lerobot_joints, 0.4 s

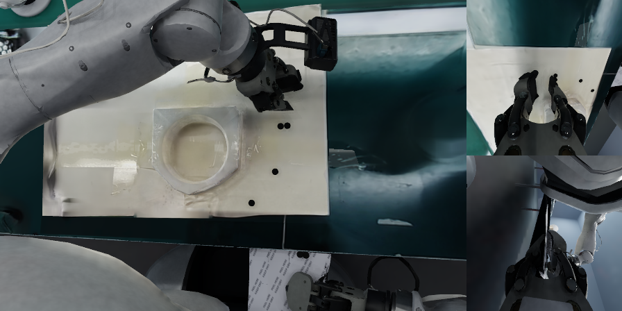R joints 59 67 -89 -75 -160 57 -83, 54 -145 -10, 16 98 -8, -8 9 99, 2. L joints 30 -94 -15 -58 34 -31 -64, 347 -135 35, -17 -37 -91, -98 -3 20, 19. Camera 149 -201 721, 15 21 -97, 4 -98 -20
{"right_j1.pos": 59.2, "right_j2.pos": 66.9, "right_j3.pos": -88.8, "right_j4.pos": -74.8, "right_j5.pos": -160.0, "right_j6.pos": 57.3, "right_j7.pos": -82.8, "right_grip.pos": 1, "left_j1.pos": 29.9, "left_j2.pos": -93.9, "left_j3.pos": -14.5, "left_j4.pos": -57.5, "left_j5.pos": 33.9, "left_j6.pos": -31.1, "left_j7.pos": -63.8, "left_grip.pos": 16}

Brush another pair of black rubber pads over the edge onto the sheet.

{"right_j1.pos": 59.2, "right_j2.pos": 66.9, "right_j3.pos": -88.8, "right_j4.pos": -74.8, "right_j5.pos": -160.0, "right_j6.pos": 57.3, "right_j7.pos": -82.8, "right_grip.pos": 0, "left_j1.pos": 32.5, "left_j2.pos": -94.0, "left_j3.pos": -12.9, "left_j4.pos": -57.6, "left_j5.pos": 36.7, "left_j6.pos": -29.2, "left_j7.pos": -61.3, "left_grip.pos": 15}
